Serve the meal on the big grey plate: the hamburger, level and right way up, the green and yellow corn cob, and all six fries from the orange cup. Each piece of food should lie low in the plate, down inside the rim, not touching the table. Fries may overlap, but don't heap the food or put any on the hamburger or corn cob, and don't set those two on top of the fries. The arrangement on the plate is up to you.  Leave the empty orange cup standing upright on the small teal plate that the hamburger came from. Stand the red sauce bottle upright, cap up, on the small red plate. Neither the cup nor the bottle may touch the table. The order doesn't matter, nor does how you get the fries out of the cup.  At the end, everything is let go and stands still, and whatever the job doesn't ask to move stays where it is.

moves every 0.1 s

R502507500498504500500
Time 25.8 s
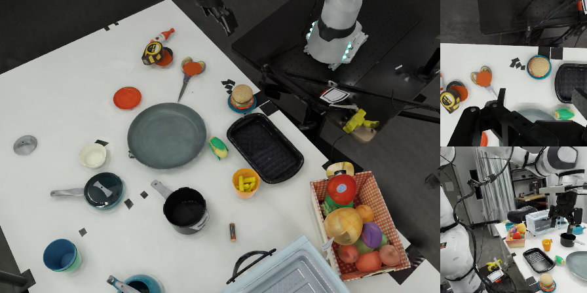C560 R500673443523594523563504422088e584577486

R505514499495509500500
R510529499493518502500
R514542499493525505500
R520552501494532508500
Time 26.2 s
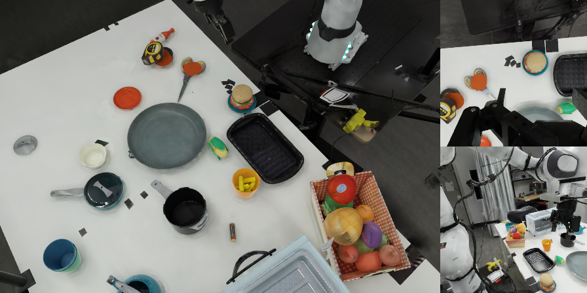C560 R500681442524596515549501413088e584577486

R525556501494536510500
R528557502495538512500
R530557502496539512500
R530556502497540513500
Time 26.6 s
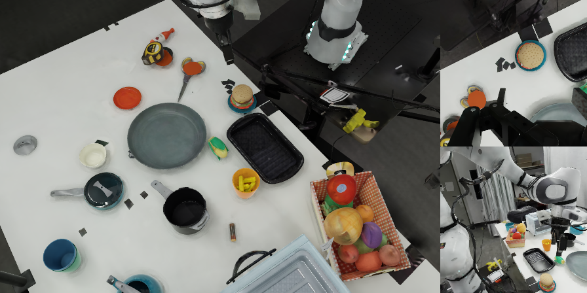C560 R506700442517598505514502401088e587577488

R530555502498540513500
R528553502499537512500
R526551502499535511500
R521546503500529509500
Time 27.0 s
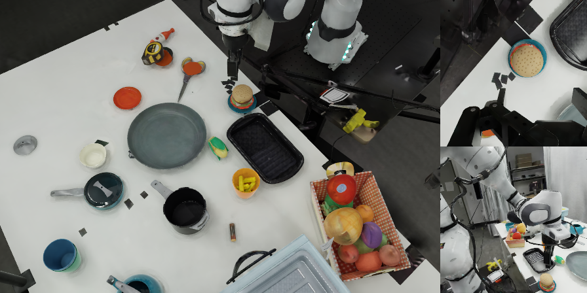C560 R513717442506600500478501403088e587577488

R516543503501524507500
R509535503501516505500
R504529503501510503500
R500518503501506502500
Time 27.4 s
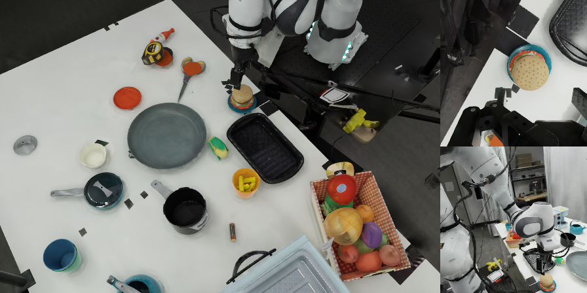C560 R516727442502600500462500408088e583577484

R499510503501503502500
R499504503
R499501502
R499500502
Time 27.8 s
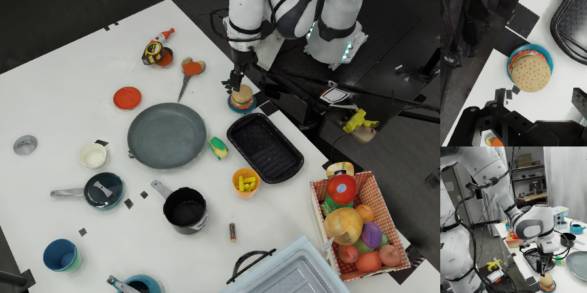C560 R516729442501600500461501408088e581578482

R499500503
R500500503
R501500502
hold
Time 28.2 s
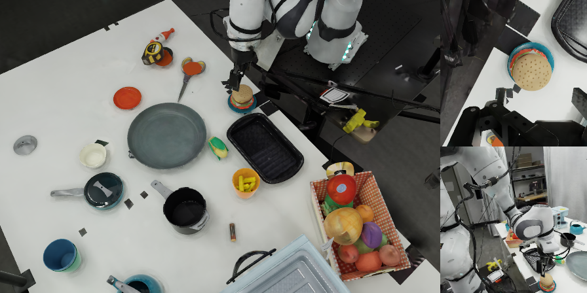C560 R516729442500600501460501408088e581578482

hold
hold
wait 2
R502509499
R504520498
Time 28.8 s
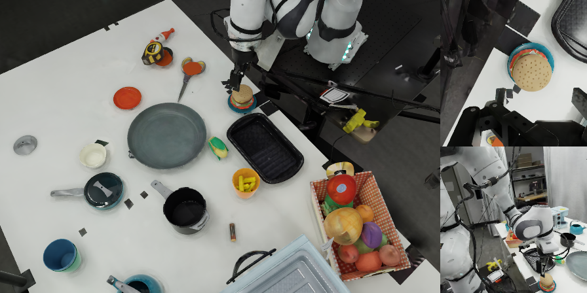C560 R516730442499600500460500408088e580578482

R504534498
R503546498
R501545498
R500541498
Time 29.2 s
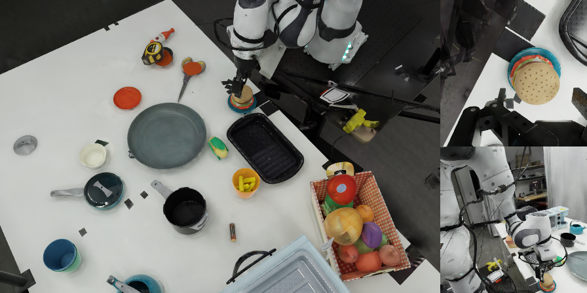C560 R518739443499600500460499408088e573580477

R498531497
R495523496
R494517495
R494513495
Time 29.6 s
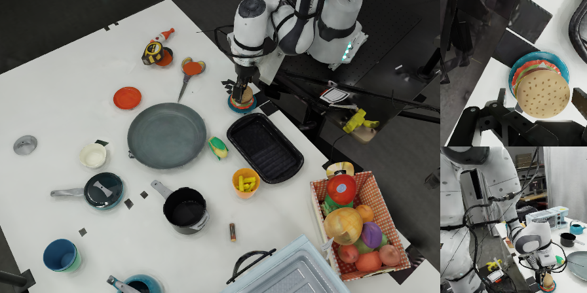C560 R519745443499600500460500408088e567583473

R495510496
R495507496
R495506496
R495505496
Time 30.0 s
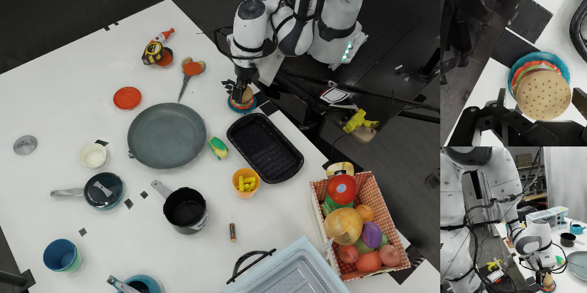C560 R518746443499600500460500408088e565584472

R495505496500500499460
R496504497500500499460
R498504498500500499460
R499503500500501499460
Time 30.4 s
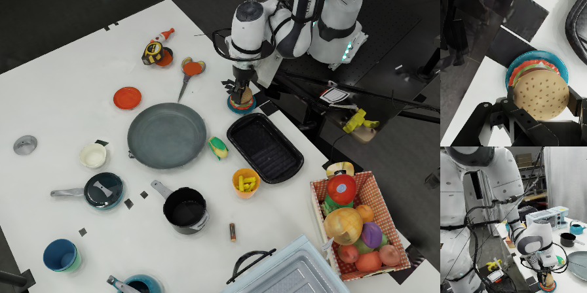C560 R517747441499600500461500408068e564585471

R501502502500501499460
R502502502500501499460
R502494502501500499460
R502486502
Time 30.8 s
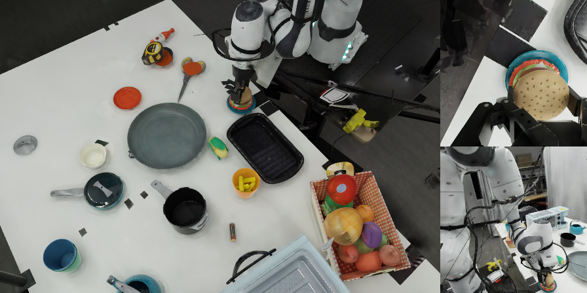C560 R517747441499600500460500409067e565584471

R502475502
R502464502
R501461501
R501461501
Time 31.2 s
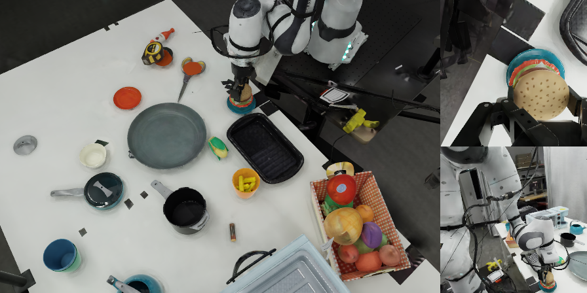C560 R516742441501600501460501409067e568583474

R503470502
R504478503
R506485504
R507488505
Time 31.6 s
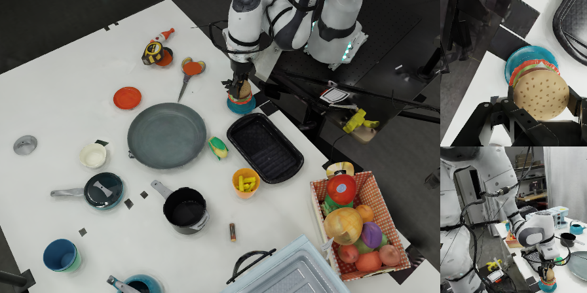C560 R516738441501600501460501409067e572581476

R507489505
R506489504
R505489503
R503490501
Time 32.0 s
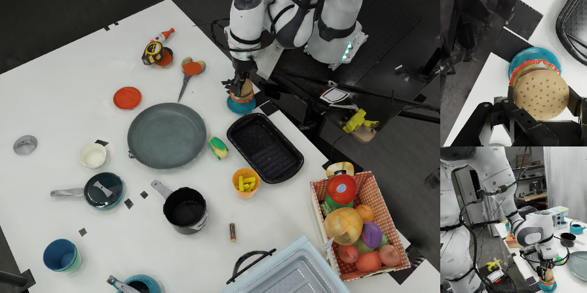C560 R517737442501600501459501409067e574580477

R501493500
R500496500
hold
R499502500
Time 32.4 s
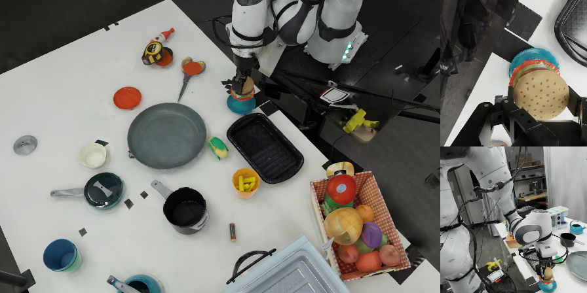C560 R518735442500600500460500408067e577579479

R499503500
R498503500
R498503500
R498503500
R498503500
R498502499
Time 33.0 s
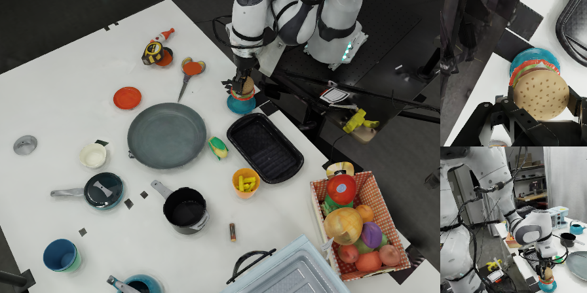C560 R518735442500600501460501408067e577579479

R498502499
R498501499
R497501498
R497500498
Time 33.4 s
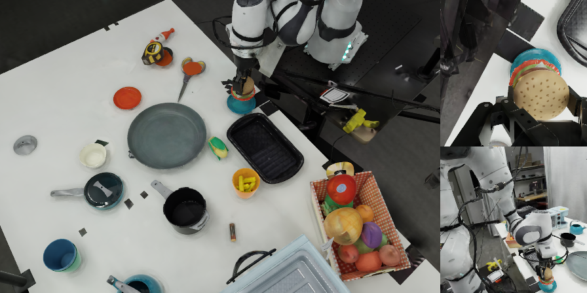C560 R518735442500600501460501408067e576579479

R497500498
R498500499
hold
hold
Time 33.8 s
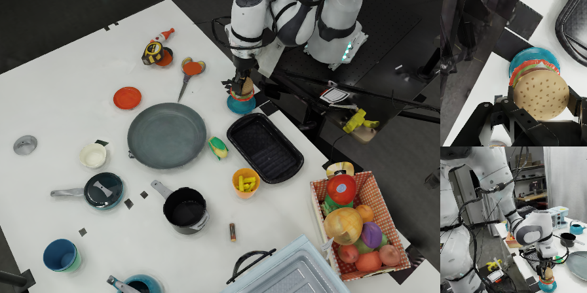C560 R517735442500600501460501408067e576579478

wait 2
R493494494499503500490
R487488489499505500490
R471481476500511500490
R460476465500516499490
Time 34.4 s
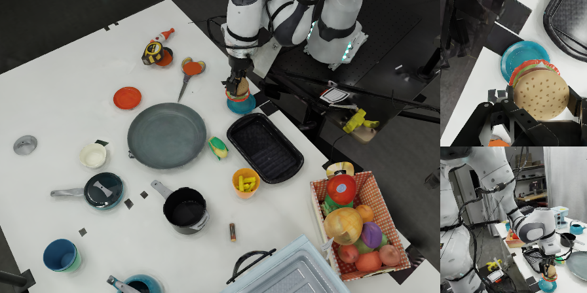C560 R511732438498600500456499410067e575580478

R447479452500521498490
R440485443500523498490
R436496437501524497490
R434505434501524496490
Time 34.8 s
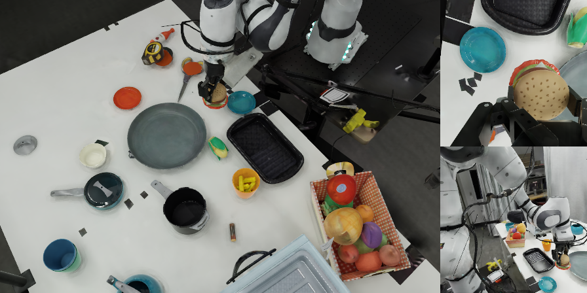C560 R493725424497600499439498420067e568583473

R435514435501524496490
R436520438500523496490
R447530448500520496490
R457536457500517496490
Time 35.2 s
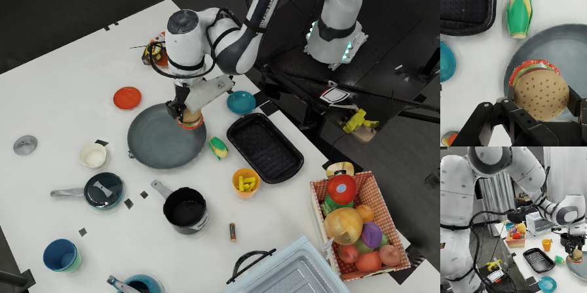C560 R474729408497600500425498433067e555593462

R474540470501513496490
R487541480501509497490
R497533487500506497490
R501524491499505498490
